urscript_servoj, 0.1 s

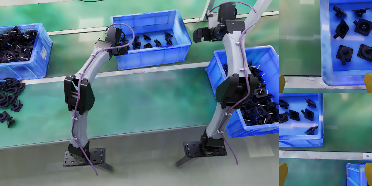R joints -7 114 124 -60 -7 -9, 508 -352 295, 65 5 -76, 7 -100 0, 93. L joints -23 126 119 -43 -19 -20, 549 135 199, 69 6 -72, 7 -100 -1, 93. Camera -151 18 938, 48 -1 -88, -6 -100 -2
servoj([-0.1212, 1.9836, 2.1692, -1.0551, -0.1273, -0.1485]) # right
rq_move(0) # right
servoj([-0.3967, 2.1976, 2.0750, -0.7476, -0.3262, -0.3456]) # left
rq_move(0) # left

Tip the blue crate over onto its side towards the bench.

servoj([-0.1067, 2.0229, 2.2211, -1.0053, -0.1351, -0.1347]) # right
servoj([-0.4073, 2.2567, 2.1409, -0.7112, -0.3594, -0.3540]) # left
